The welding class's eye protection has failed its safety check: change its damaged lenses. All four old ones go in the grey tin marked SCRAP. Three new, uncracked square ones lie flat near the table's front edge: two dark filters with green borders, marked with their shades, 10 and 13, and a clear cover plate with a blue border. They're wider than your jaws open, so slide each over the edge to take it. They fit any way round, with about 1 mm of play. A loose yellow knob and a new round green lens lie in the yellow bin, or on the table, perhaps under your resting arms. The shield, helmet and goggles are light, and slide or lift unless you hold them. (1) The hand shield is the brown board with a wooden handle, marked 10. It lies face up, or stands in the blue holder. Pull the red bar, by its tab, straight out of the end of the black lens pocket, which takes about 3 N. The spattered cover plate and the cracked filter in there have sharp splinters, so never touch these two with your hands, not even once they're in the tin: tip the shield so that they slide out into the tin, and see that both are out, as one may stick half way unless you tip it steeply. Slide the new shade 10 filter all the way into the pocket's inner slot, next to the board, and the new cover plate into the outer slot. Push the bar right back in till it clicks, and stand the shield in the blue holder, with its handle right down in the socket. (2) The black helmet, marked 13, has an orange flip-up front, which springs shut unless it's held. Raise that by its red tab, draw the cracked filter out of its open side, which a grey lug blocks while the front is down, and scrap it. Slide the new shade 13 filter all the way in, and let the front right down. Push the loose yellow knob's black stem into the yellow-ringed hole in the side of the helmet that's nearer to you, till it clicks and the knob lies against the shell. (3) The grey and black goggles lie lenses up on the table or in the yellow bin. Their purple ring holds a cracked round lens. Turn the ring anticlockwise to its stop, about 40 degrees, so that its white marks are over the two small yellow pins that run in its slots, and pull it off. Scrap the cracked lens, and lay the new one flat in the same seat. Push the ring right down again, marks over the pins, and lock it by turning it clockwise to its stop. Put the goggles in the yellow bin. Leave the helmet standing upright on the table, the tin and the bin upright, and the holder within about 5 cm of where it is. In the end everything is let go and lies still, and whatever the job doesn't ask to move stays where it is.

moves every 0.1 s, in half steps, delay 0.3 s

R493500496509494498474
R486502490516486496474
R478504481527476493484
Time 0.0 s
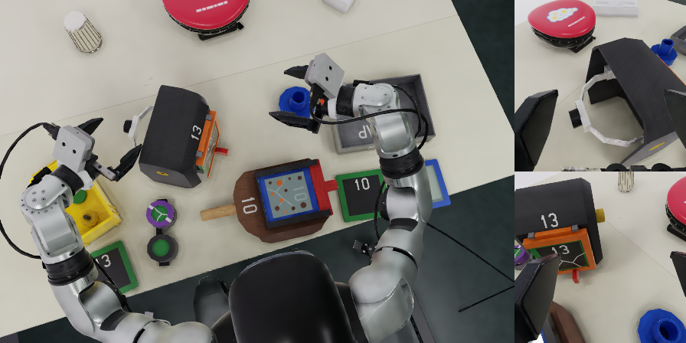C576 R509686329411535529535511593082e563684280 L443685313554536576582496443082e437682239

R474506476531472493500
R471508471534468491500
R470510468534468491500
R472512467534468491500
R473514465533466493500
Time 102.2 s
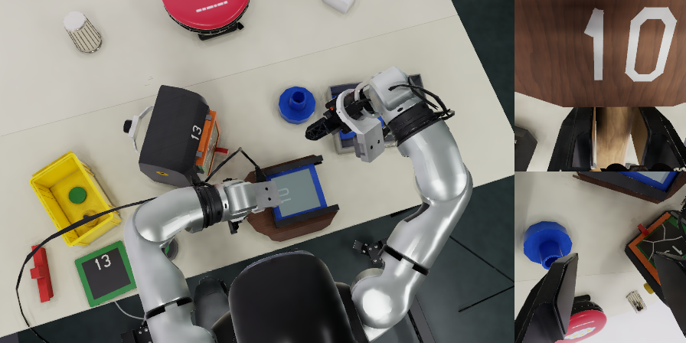C576 R528699318454589495429460442055e562650283 L490735283501600497529497404022e463665269

L496496505501500502509
L496496505
L496496505
L499496504
L499496504
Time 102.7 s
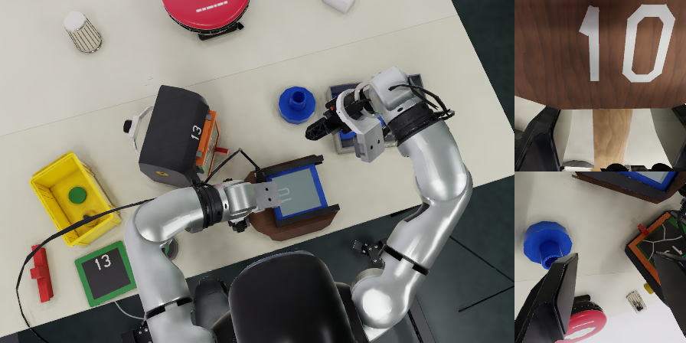C576 R528699318454589495429460442055e562650283 L490736283501600497529497404056e463665269

hold
hold
hold
hold
L500486500
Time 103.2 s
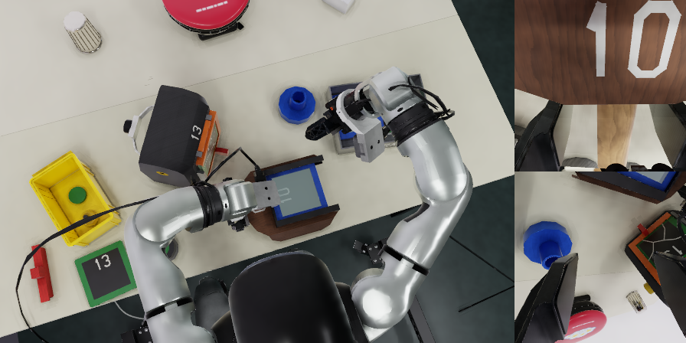C576 R528699318454589495429460442055e562650283 L489735284500600497529497404056e463665269

L500470500
L501454496
L503446490
L508446488497500497500
L512448487498500493500
L527456481500498479485
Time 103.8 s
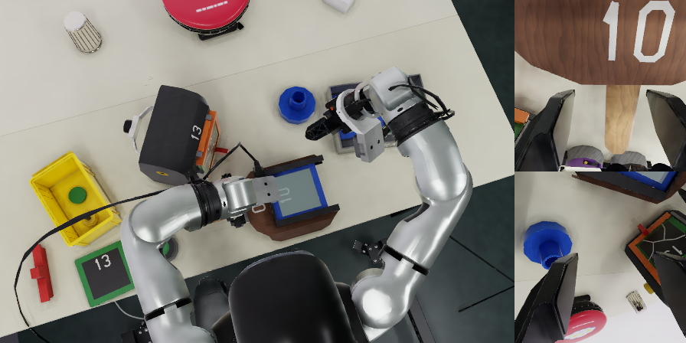C576 R528699318454589495429460442055e562650283 L489729285500600499529500404056e462661269

L540464478503496468485e469480485
L540470476507494460491e455492476
L536474475509492457500
L514480479511484457500
L499484483510480459500
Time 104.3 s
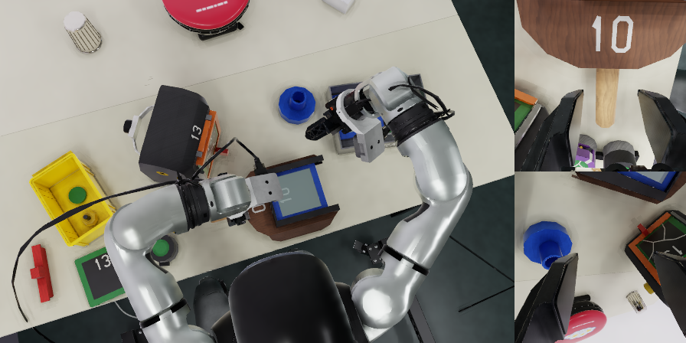C576 R528699318454589495429460442055e562650283 L492719283511599502531499405042e457656266

L477492487508472465500
L465496490509470469500
R496502499501496498500e494490500 L448502493507466477500
R491504495501492498500e492490500 L437502496506466481500
R493506496501494498500 L457502498504478487500
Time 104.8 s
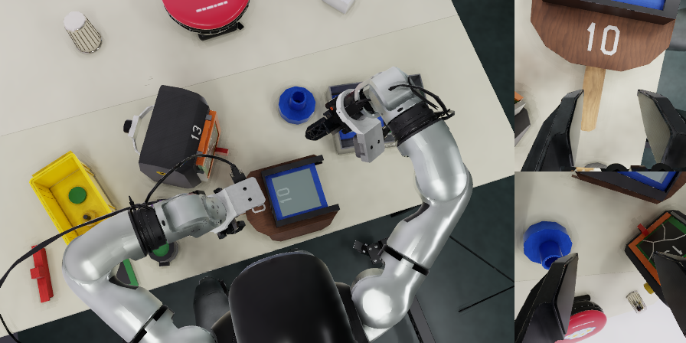C576 R528699318454589495429460442055e562650283 L491716280536592513546495411042e443657256

R481514486499486496500 L455502497503480490500
R470514483504478493500 L447502495502478494500
R466516482505476491500 L433504495499472496500
R464514481506474493500 L431502492499474496500
R460514480506472493500 L428502491497474495500
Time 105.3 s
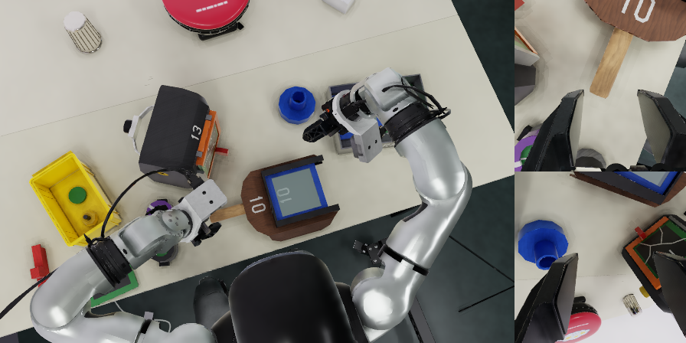C576 R526700317456590493432462438055e561649283 L478716280541588526564492424042e434658241

R459514477506470493500 L417500490498472499500
R471510485506480495500 L450502494498482499500
R473508486506480495500 L448498493498482499500
R470510483508478494500 L438496490499480498500
R463512477509472492500 L416492488498474499500
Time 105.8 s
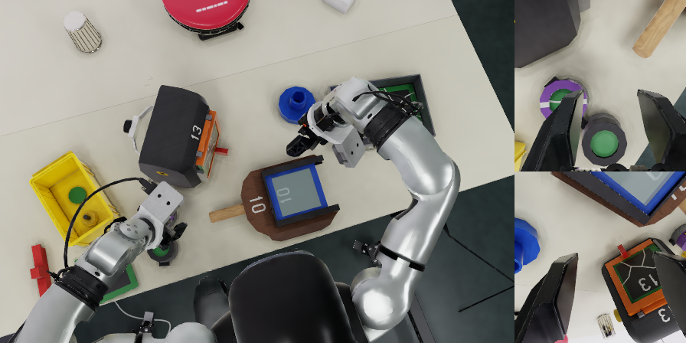C576 R518704312463592488444467424055e557649285 L462716279535587534579492439042e432655229

R473508484506480495500 L442496491498482499500
R472508483506480495500 L445494490498482499500
R470510481506478493500 L435492487498480499500
R463512477509472492500 L417486486500474500500
R473508484506482493500 L441492489498482499500
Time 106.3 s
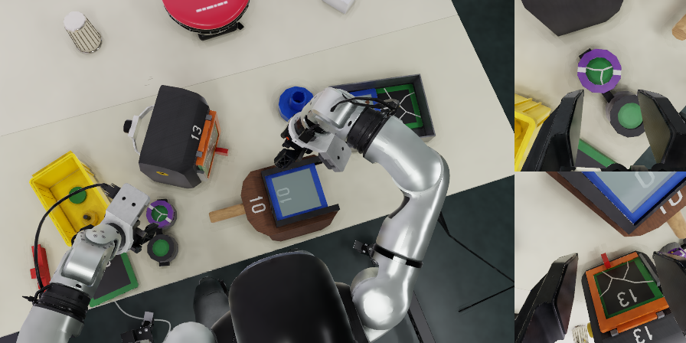C576 R512706308469594486455473415055e554649286 L449713278531587538586492450042e432653222

R473508484508482494500 L439494486501480498500
R470510481508478494500 L432494482501476498500
R463512470509472492500 L416490481502470499500
R474508482506480495500 L439494486501480498500
R474510482507480496500 L439500482502478499500
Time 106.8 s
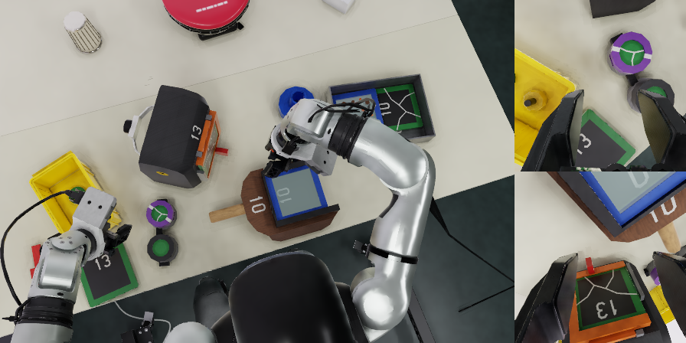C576 R506709303476596486467479408055e549649287 L436711277525587543593491463042e433652219

R471512479508478494500 L430504475502474501500
R464516473510472493500 L419504472504468499500
R467516471510472493500 L420512468504468499500
R469520470511472491500 L419518464504466499500
R471518471511472491500 L423520463502466501500
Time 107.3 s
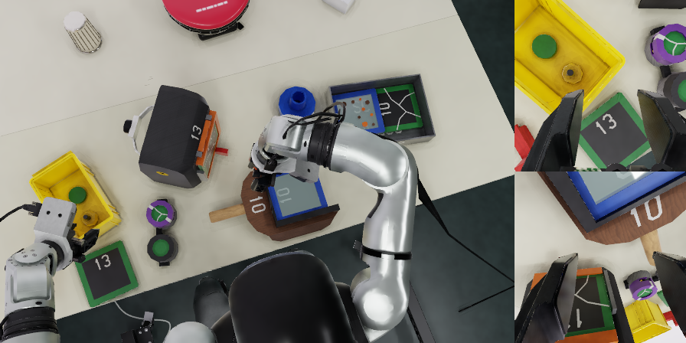C576 R500712297483598486483484403055e542650288 L421709274517586549598492480042e434651217

R473520471511472491500 L424526461501466502500
R476520474511472491500 L429536458499466502500
R480522475511474491500 L434538456499468502500
R487516488508482494500 L451526467499476502500
R492514491507486496500 L460524467499480504500
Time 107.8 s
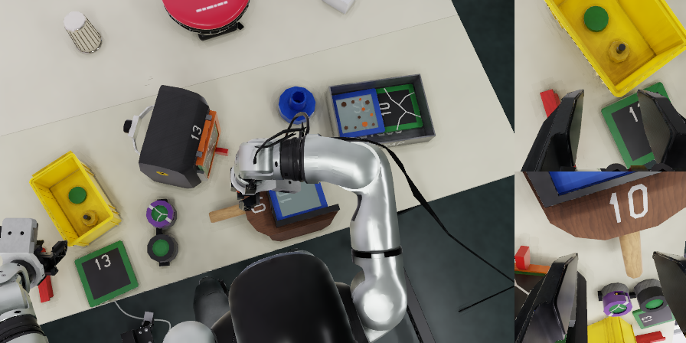C576 R493716290492599490503490401055e534651287 L405714268505585553600493502042e433652217

R494512492507488496500 L466524467497482503500
R493512490507486496500 L468526466497482503500
R495512490506488495500 L471520471497484503500
R495510494506490495500 L475518472498486501500
R495508496505492497500 L478516475498488501500
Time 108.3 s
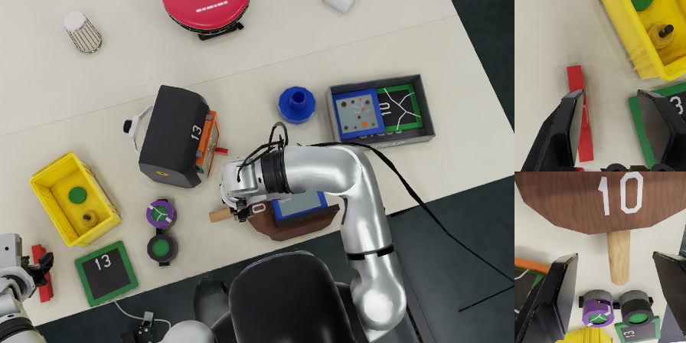C576 R490719286497600494516494401055e528652286 L397720262497585552599494516042e432655219

R496506499505494497500 L480514475498488501500
R496506499505494497500 L480512475498490501500
R496506499505494497500 L480512475497490503500
R496506501505494497500 L481512473497490503500
R497504503 L486510477498492501500
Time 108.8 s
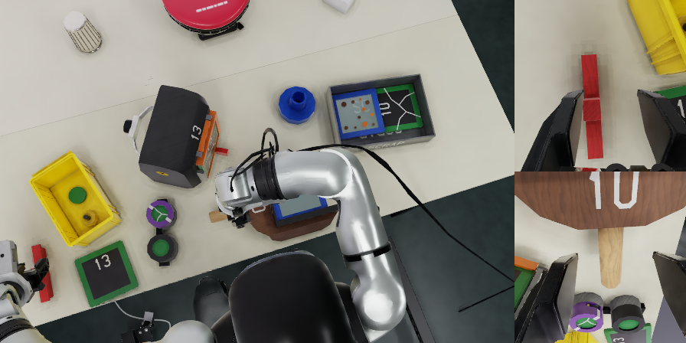C576 R489721283500600495522496403055e525653286 L394723260493585552597495522042e432657220

R499502504 L487506480498492501500
R501500504 L491504483498494501500
R501500504 L492502483498496501500
L492504483496496501500
L492504483
